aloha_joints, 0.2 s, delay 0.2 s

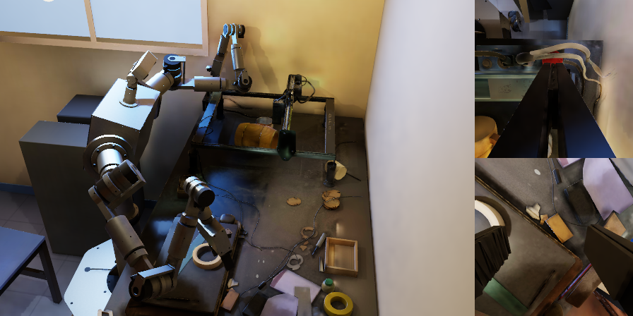R joints 144 -37 -66 -113 69 139 2, 355 -450 164, 26 3 -96, 58 -81 13, 72. L joints -10 55 -145 -96 108 134 -57, 165 680 206, -24 2 -97, 6 100 1, 0. Camera 510 -1498 1265, -9 82 -56, 99 10 0
[-0.167, 0.955, -2.528, -1.679, 1.888, 2.334, -0.991, 0.00, 2.519, -0.654, -1.156, -1.972, 1.199, 2.422, 0.035, 1.00]

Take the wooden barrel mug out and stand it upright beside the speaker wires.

[-0.218, 0.955, -2.484, -1.610, 1.885, 2.361, -1.032, 0.43, 2.535, -0.655, -1.165, -1.966, 1.201, 2.429, 0.039, 1.00]
